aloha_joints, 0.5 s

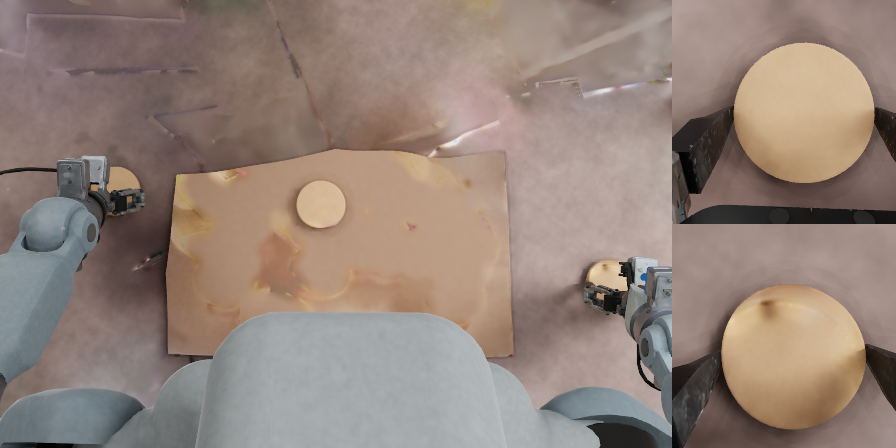R joints -95 42 21 83 50 -20 1, 240 -468 11, 40 -1 -91, -2 -100 0, 87. L joints 66 -46 -3 -76 -55 32 -9, 400 392 14, 40 0 -91, -2 -100 0, 87. Camera 71 5 1438, 19 0 -98, 0 -100 0
[1.156, -0.796, -0.045, -1.321, -0.954, 0.554, -0.166, 0.86, -1.666, 0.727, 0.364, 1.440, 0.868, -0.348, 0.016, 0.86]

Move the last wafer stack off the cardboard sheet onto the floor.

[1.130, -0.773, 0.011, -1.316, -1.001, 0.529, -0.185, 1.00, -1.664, 0.727, 0.364, 1.439, 0.868, -0.349, 0.016, 1.00]
